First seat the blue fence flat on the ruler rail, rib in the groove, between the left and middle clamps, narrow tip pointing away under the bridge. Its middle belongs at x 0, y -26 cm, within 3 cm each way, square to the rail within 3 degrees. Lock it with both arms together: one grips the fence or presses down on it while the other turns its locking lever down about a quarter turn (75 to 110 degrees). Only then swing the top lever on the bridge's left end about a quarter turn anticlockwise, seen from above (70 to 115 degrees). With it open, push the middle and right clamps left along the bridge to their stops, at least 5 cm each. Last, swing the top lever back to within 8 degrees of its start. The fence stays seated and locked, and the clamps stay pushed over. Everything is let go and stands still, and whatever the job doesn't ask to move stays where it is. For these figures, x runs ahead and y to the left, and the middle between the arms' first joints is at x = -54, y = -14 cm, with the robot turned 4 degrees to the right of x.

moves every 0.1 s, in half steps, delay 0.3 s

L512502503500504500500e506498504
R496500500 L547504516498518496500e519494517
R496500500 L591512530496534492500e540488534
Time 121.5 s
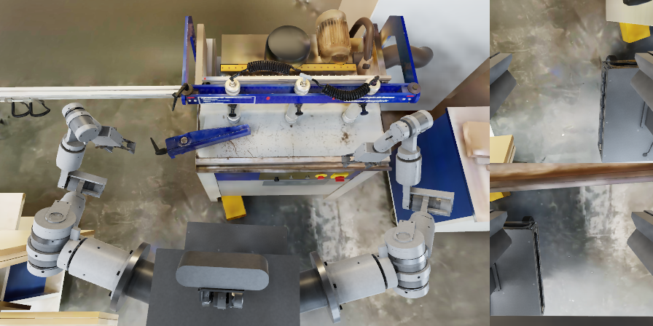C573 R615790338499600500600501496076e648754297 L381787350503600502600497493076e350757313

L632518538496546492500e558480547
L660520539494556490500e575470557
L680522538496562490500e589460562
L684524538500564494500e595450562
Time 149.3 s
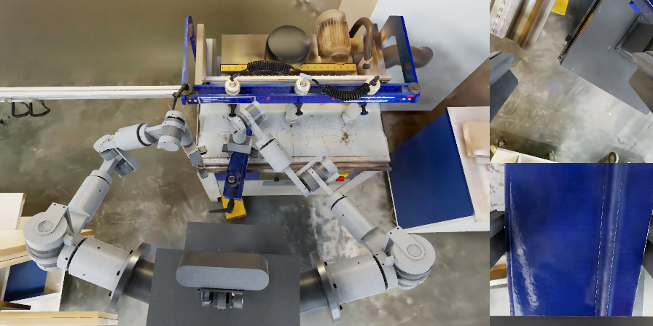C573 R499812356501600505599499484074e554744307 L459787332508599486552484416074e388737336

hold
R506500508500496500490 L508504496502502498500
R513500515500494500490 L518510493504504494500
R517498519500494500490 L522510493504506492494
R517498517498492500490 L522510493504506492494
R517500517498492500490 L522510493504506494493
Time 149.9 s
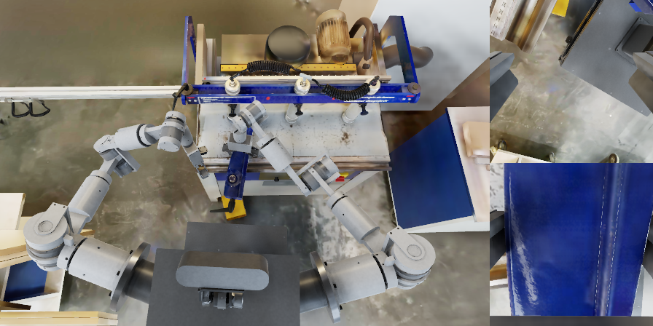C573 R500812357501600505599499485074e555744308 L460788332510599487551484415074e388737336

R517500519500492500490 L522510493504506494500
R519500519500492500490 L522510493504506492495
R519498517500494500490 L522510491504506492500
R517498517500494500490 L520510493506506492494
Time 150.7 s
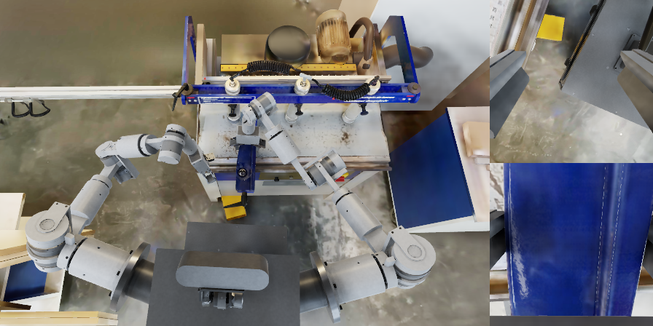C573 R507812364501600504600499497074e560743313 L470792329520598492541485410061e387742332

R517500519500496500490 L522512491504506492500
R519500519 L522510491504506494495
R517500517 L522510493504506494500
R517498517 L522510493504506492495
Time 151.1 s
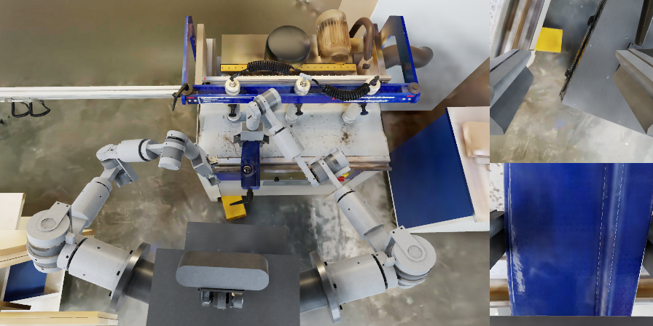C573 R510811368501600503600499500074e562742315 L474794328525597494537485408056e387745331

R517498517 L520510493504506492500e501524482
R517500519 L520510493506506492494e503524482
R517500519 L522510491504504492500
R519498519e500496500 L522510493504504494495
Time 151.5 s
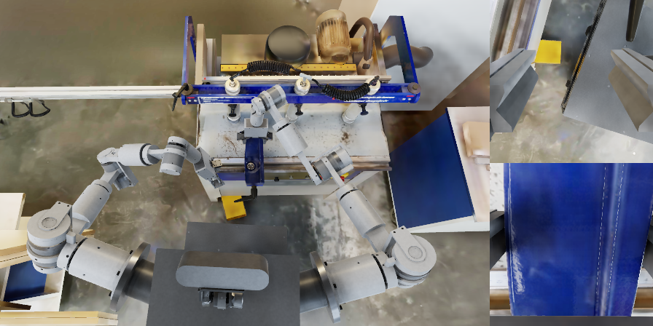C573 R514811371501600503600499502074e564741317 L479796326530595496532486406050e386747329

R519498517e498498500 L522510493506506494500
R521500519 L522510491504506492495
R517500517 L522510491504506492500
R515504517 L522510493504506492495
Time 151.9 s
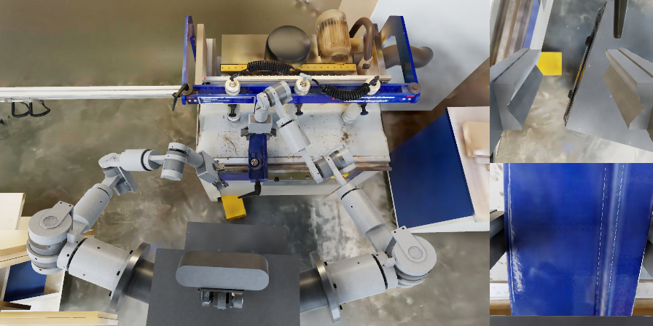C573 R518811376500600503600499502074e566739318 L484798325536593498526488404043e386752325

R513508515 L522510493504506494500
R508514510 L520510493504506494495e503520480
R504518506502498500490 L522510491504506492500e499524478
R502520504 L522510491504504492494
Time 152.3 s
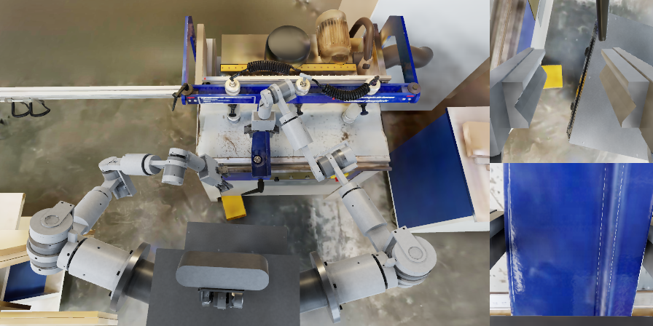C573 R522812379501600503600499502074e567738319 L489800323541591499521490403038e386755323

R500520502502500500490 L520510493506506492500
R500518502e495514488 L522510491504506492495
R502518500 L520510491504504494500
R500510500 L512506495
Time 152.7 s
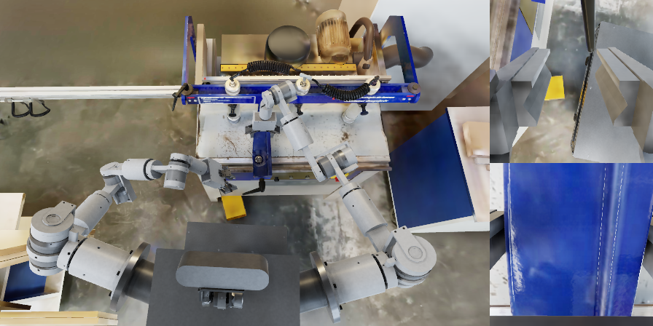C573 R522815380500600504600499502074e567739319 L493802322546589500517492402033e385758319

R500506500 L512506497502504496500
R500508500 L516506495502504494500
R500508502 L512506495502502496500e503516482
R500504504 L512506495502504496493e503516482
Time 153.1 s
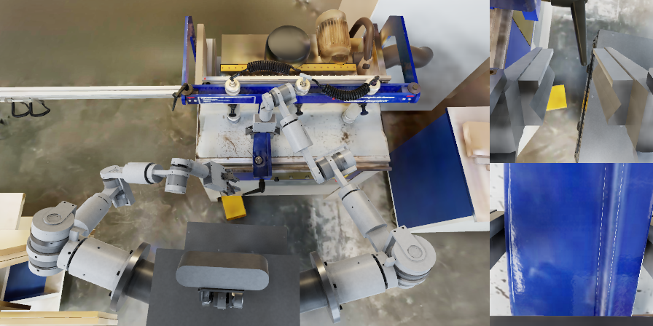C573 R523818381501600504600499502074e567741318 L497804320550586501512494401028e385760317

R500502504 L512506493502504496493
R500502506 L512504495502502496500
R500502504 L510504498502502496500
R500502504e494504494 L508504498
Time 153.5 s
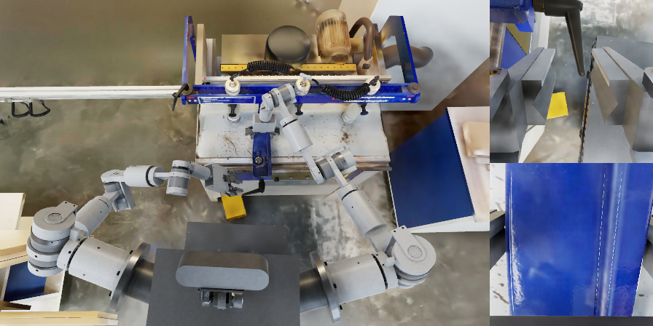C573 R523820381501600504600499502074e567740318 L500805319553585501509496400023e385763314

R502502504e494504494 L508504496502502498500
L508504498
R500502502 L506504498502502498500
R500502504 L506502498e499510486
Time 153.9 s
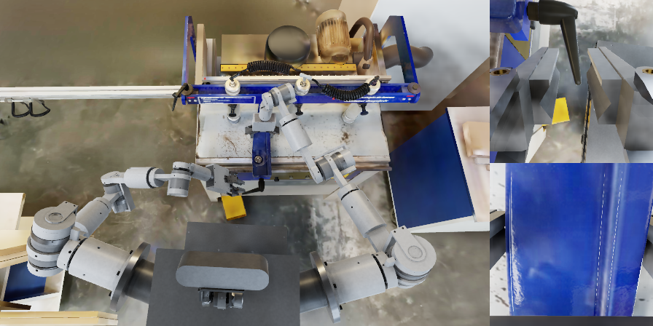C573 R522820382500600504600500502074e566740318 L502806319556583501508497400020e385764313

R502502504 L506504498500502498500e501510486
L504502498
L502502498502500498495
L504502498502502498495
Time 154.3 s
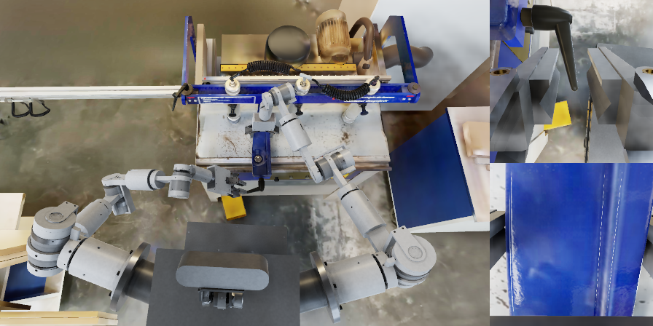C573 R522820382500600504600500502074e565739318 L504807318557582501505498400020e385765311

L504502500
L504502500
L506502498502500498500
L504502498
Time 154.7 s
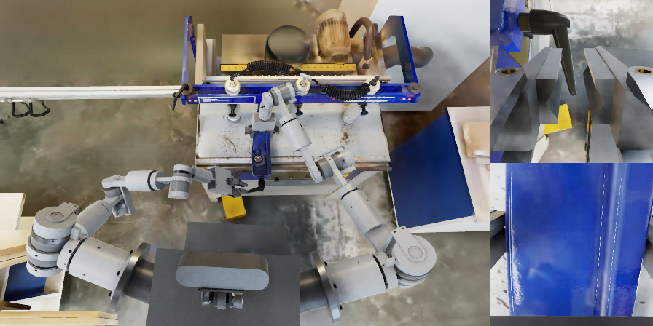C573 R522820383500600504600500502074e565739318 L504807317558581501505498400015e385766310

L504502498
L504500498500502498500
L504502498e501508488
L504502500e503510486
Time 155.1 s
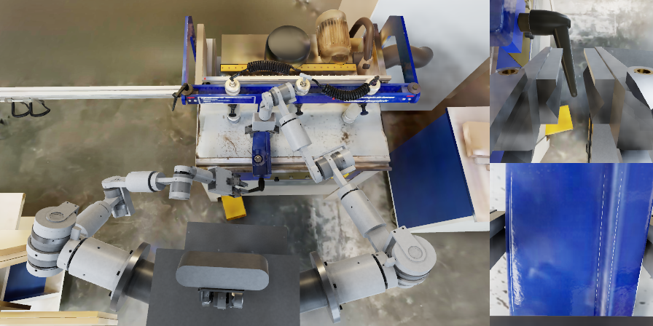C573 R522820383500600504600500502074e565739318 L505808318558581502505499400015e385766309

L504502498500502498500
Re494506492
Re494506492
hold
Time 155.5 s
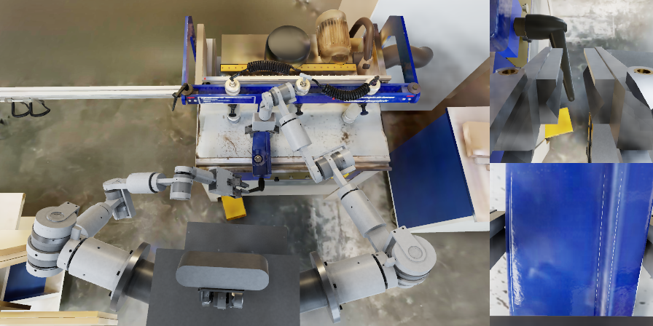C573 R522820383500600504600500502074e565739318 L506808317560580501503499400015e385767308

hold
hold
hold
L500510502500500500485
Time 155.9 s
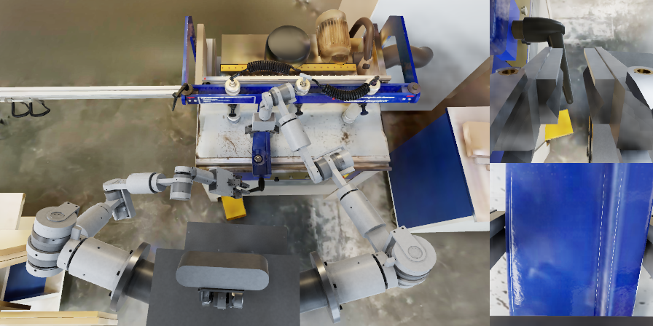C573 R522820383500600504600500502074e564739317 L507808316560580501502499400015e385768307

L500520504500500500485
L500524502500500500495
L502524502
L502526502
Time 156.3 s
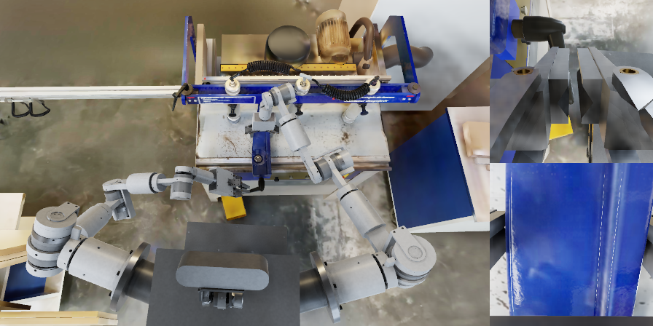C573 R522820383500600504600500502074e564739317 L507809317560580501502499400006e385768307

L500526502
L500524502
L500524504
L500524502
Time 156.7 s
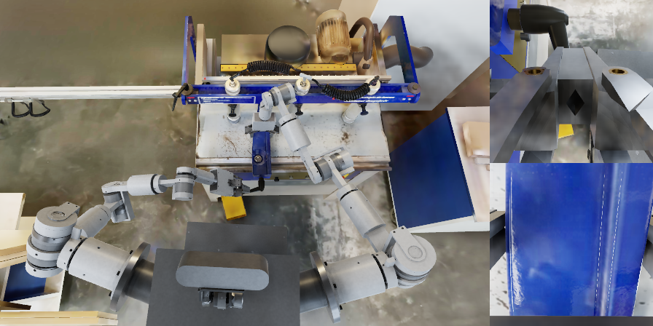C573 R522820383500600504600500502074e564739317 L507815318560580501503499400000e384769305

L500524502
L500522500
L500522500
L500522500
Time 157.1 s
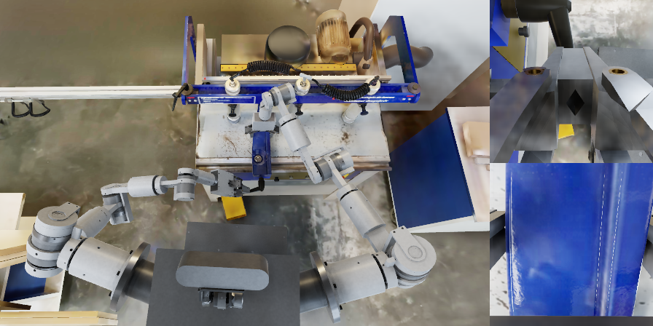C573 R522820383500600504600500502074e564739317 L507820318560580501503499400000e383770304

L502522500
L504524500
L504522500
L506520500
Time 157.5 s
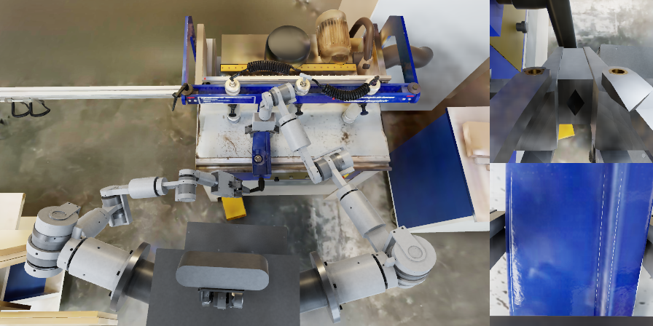C573 R522820383500600504600500502074e564739317 L507825318560580501503499400000e382771302

L508522500
L510520500
L512520499
L512518499
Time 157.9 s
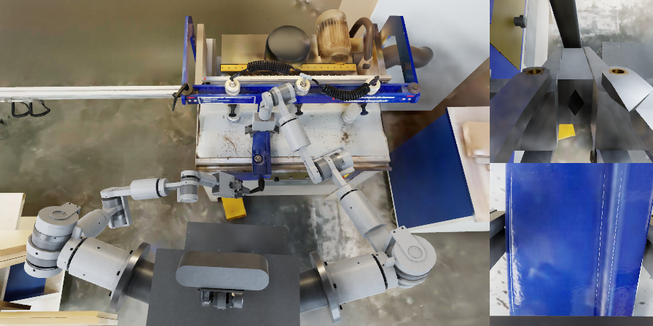C573 R522820383500600504600500502074e564739317 L508830319560580501503499400000e382772301

L514518499
L516516499
L516514499
L518514499
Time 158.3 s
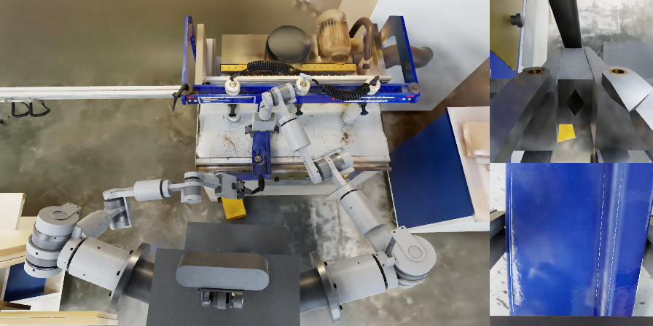C573 R522820383500600504600500502074e564739317 L510834319560580501503499400000e384772300

L520512499
L520510499
L520510501
L522508501
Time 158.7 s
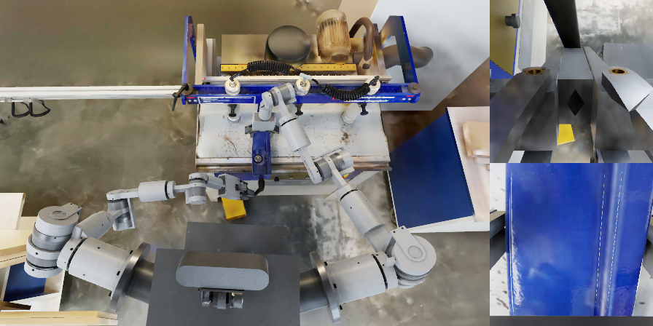C573 R522820383500600504600500502074e564739317 L513837319560580501503499400000e387772299

L524504499
L524504501
L522504501
L512500499
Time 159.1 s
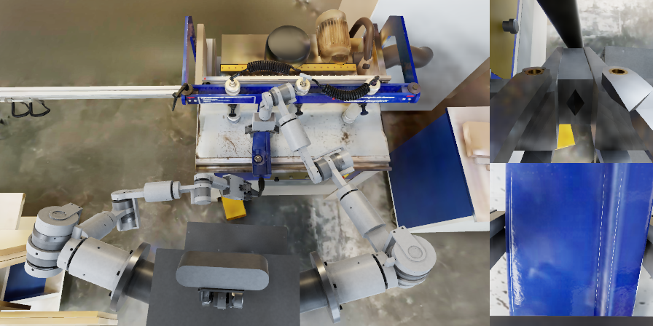C573 R522820383500600504600500502074e564739317 L517840319560580501503499400000e391772299

L504498500e502494510
L492496500e489494513
L482490501
L480488501500500500514
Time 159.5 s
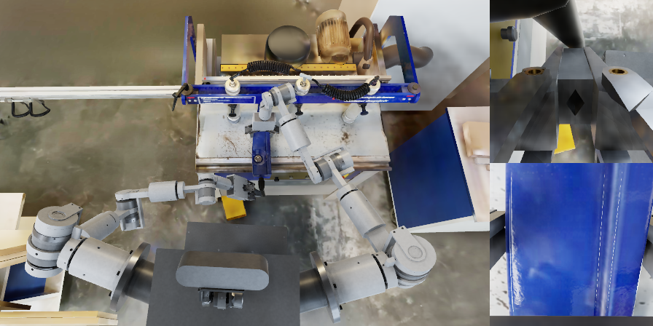C573 R522820383500600504600500502074e564739317 L521840319560580501503499400000e395772299

L480486501500500500506
L482486499500498500507
L484484499
L486482499500500500509
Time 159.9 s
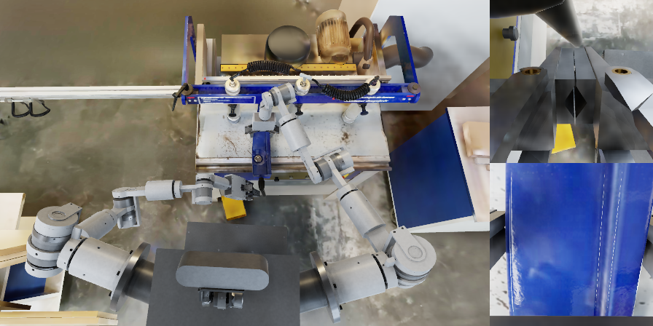C573 R522820383500600504600500502074e564739317 L519838319560580501502500400004e392771301

L486480501500500502508
L488480501500500502513
L488478501500500500509
L488478501500500500513
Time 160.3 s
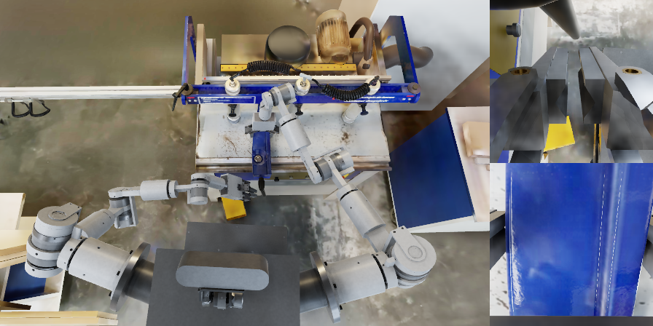C573 R522820383500600504600500502074e564739317 L515834318560580501503499400010e389771301

L488480501500500500509
L488480501500500500513
L488480501500500500509
L494488500500500500506
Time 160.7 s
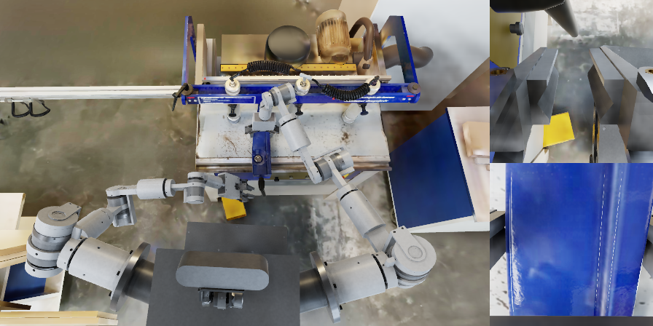C573 R522820383500600504600500502074e564739317 L513830318560580501503499400024e387771302

hold
hold
hold
L498496504e500496506
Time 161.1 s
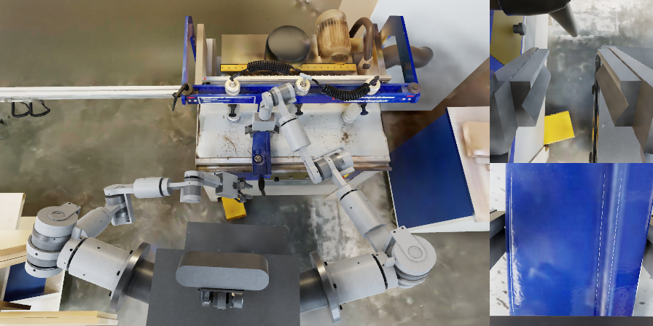C573 R522820383500600504600500502074e564739317 L511827318560580501503499400033e385770304

L493484514500500506500e507486524
L485466531501500512500e520468547
L478446543501498516500e527450567
L468428553503498522500e534432581
L457412560505498528500e538414588
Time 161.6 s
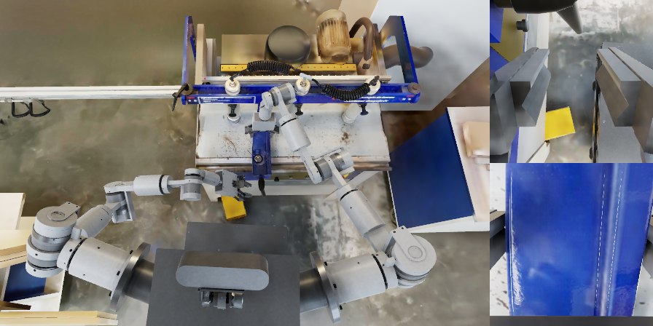C573 R522820383500600504600500502074e564739317 L510826320558582501503499400033e386769305

L445396561507496530500e540398590
L433380561511496532500e538384584
L421370562516496533500e537372576
L414362558519494533500e533368565
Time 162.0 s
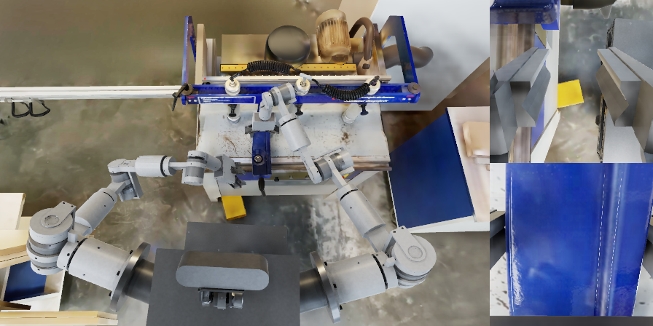C573 R522820383500600504600500502074e564739317 L501809331541591504506501400033e394752324

L410358554521492533500e530368553
L410358550523492531500e526372539
L418370538523494527500e517386527
L429388529521494521500e513404517
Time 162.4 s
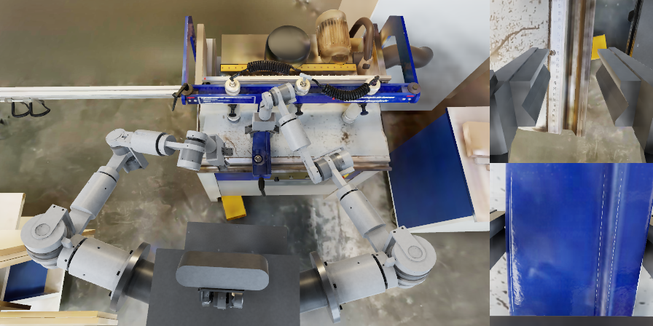C573 R522820383500600504600500502074e564739317 L483781344516597516509515401033e401726339

L447416522515496515500e506430510
L469448513508498510500e504458504
L490480504e502484502
L500496500
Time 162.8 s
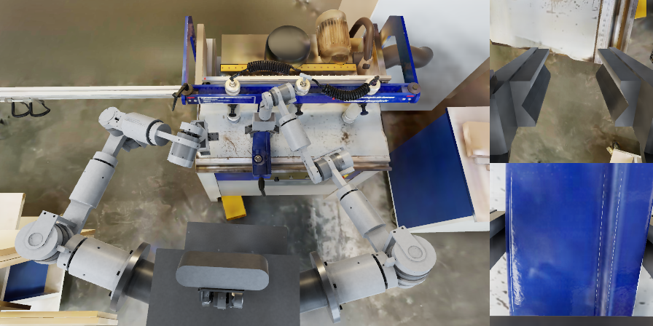C573 R522820383500600504600500502074e564739317 L466756351497595531510531405033e405704345

hold
hold
hold
L501494512500494496500e494500500
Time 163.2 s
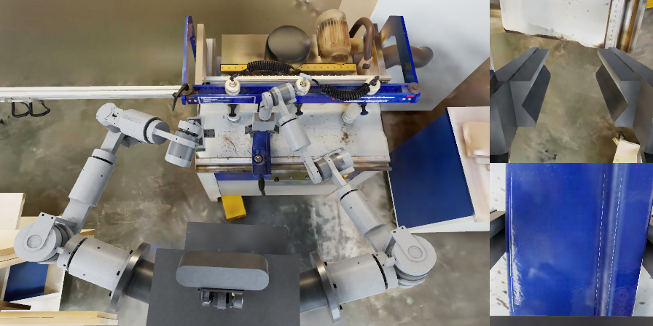C573 R522820383500600504600500502074e564739317 L463751352494594533509534406033e405699345

L500476540499476488500e486498503
L495456576497456478500e478498505
L485444605495440470500e470496507
L463442620492428466500e464496508
L441446621488424466500e462496508
L429458609485428471500e464494506
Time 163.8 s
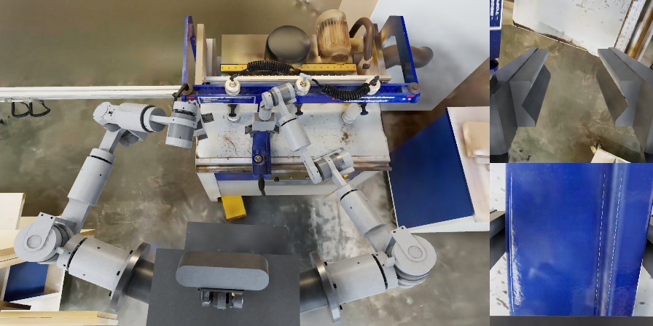C573 R522820383500600504600500502074e564739317 L463745364497595531535529411033e402699346

L426474589485438477500e468494505
L439486563487454483500e476498503
L462494536491472488500e486500503
L485498513498488496500e494500500
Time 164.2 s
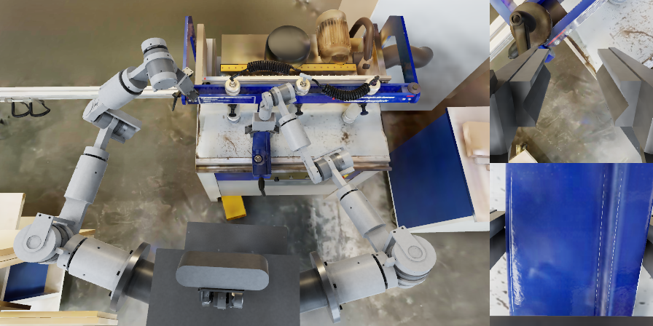C573 R522820383500600504600500502074e564739317 L452735386505597523578511438033e395698347

hold
hold
hold
hold
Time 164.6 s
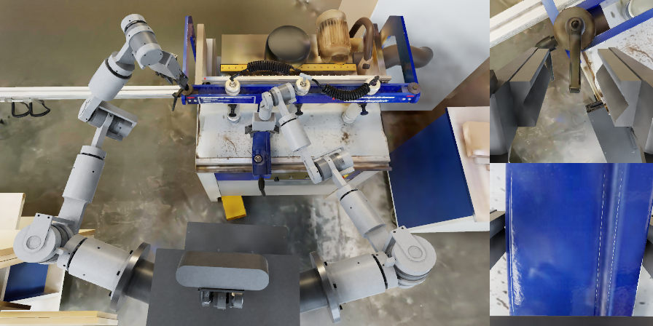C573 R522820383500600504600500502074e564739317 L443733395508598519591500459033e391698348

R500500500502500500514 L498508494
L498516490
L496522490
L495522488
R498496510502500500500 L496522490
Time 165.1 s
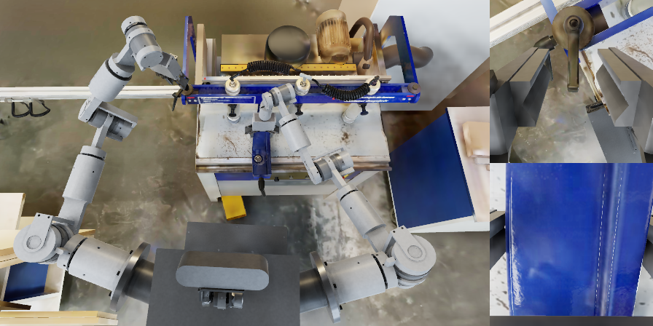C573 R522820383500600505600500502074e564739317 L443734395508598520591501459033e391699348

R499492520506500500500 L496522492
R499488524508500502500 L498522494
R499488522506500502500 L498522494
R499486516506500500500 L498524496
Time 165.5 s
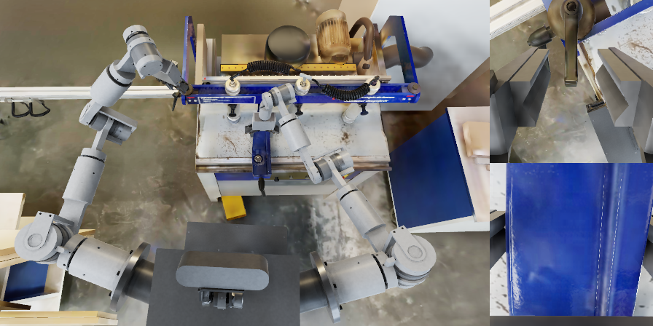C573 R522819384500600506600499502074e564739317 L442738392508598519591501458033e390703347

R499480512 L498524498
R498478506504500500500 L500524500
R498476502 L500524500
R500476500504500502500 L500514500
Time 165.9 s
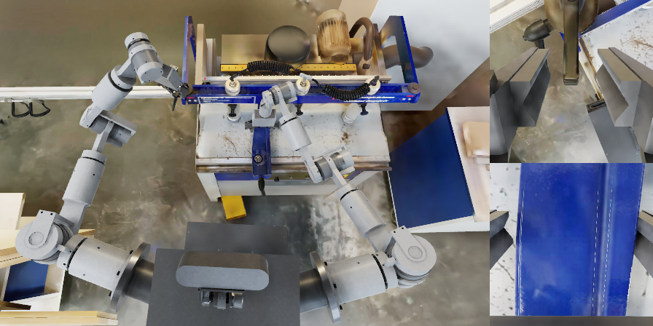C573 R522816388500599511600500502074e564739318 L442743391508598519591501458033e388707347

R500476500e500512492
R504476498506500502500 L500500500500500500467
R508478496508500502500 L500500500500500500467
R514486491510498504492 L500500500500500500479
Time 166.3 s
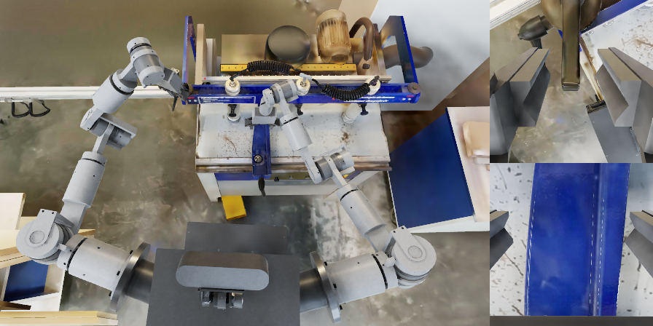C573 R522811390500599514600500502074e565740317 L442747391508598519591501458033e387710346

R518492491514496503492 L500500500500502500490
R519496487514496503489 L500500500500502500490
R521496487512498505495 L500500500500500500490
R521496487512498505491 L506500498498484496490
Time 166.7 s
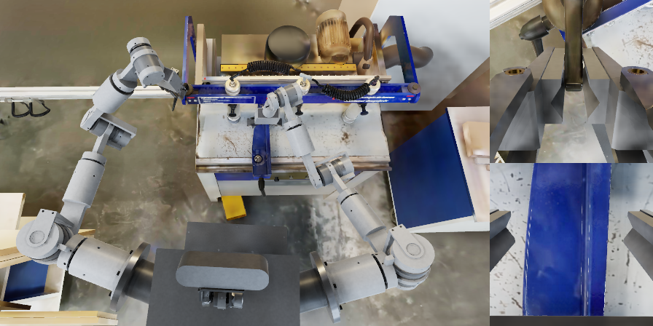C573 R524806389497598521600502503069e567746313 L442747391508598519591501459011e387710346

R522494489514496505494 L512500495496470494490
R521496487514496505491 L514500495498466494490
R520494489514498505495 L516500495498466494490
R522496489514498505491 L516500497498466492490
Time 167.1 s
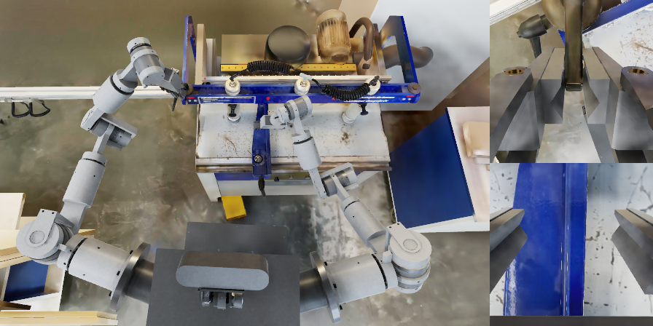C573 R528805387494595530600505505059e573756307 L442747391508598519593500463011e388710346

R522494489514496505495e545534472 L516500499498466492490
R522498489512496505492e543530474 L516500499496466494490
R524496493512498505495 L516498499496466494490
R524494493512498503492 L516498501498466492490
